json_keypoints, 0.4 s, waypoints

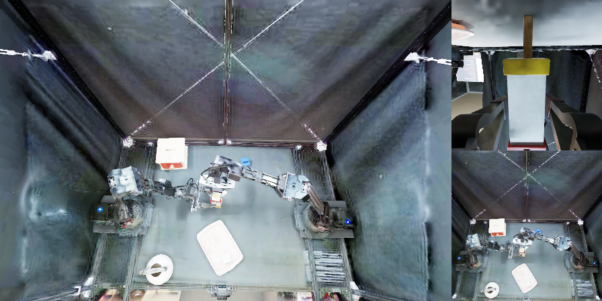R 63 37 201, -36 3 -93, 15 99 -2, 36. L 66 46 105, -14 -99 -10, 99 -14 1, 43. Camera -175 8 1144, 44 -1 -90, 1 -100 2
{"right": {"points": [105.4, 33.1, 313.0, 58.5, 9.2, 201.6, 66.8, 64.2, 200.2]}, "left": {"points": [82.1, 164.2, 117.4, 96.9, 41.7, 105.3, 34.9, 50.2, 105.0]}}

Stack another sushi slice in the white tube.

{"right": {"points": [110.4, 33.1, 301.8, 66.1, 27.3, 190.0, 68.9, 47.1, 189.7]}, "left": {"points": [82.1, 164.4, 117.5, 75.6, 44.8, 105.0, 55.8, 47.5, 104.9]}}
